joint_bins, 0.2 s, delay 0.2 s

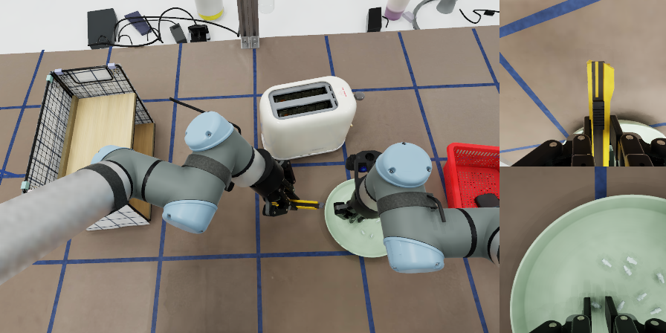R joints 90 -84 136 -144 -91 0, 393 -239 20, 0 0 -100, 0 -100 0, 17. L joints -114 -110 -113 -45 58 -95, 415 -85 85, -16 -48 -87, 95 -32 0, 20. Camera 173 -23 799, 43 4 -90, -2 -100 -6

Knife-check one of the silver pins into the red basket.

128 128 128 128 128 128 48 128 128 128 128 128 128 0
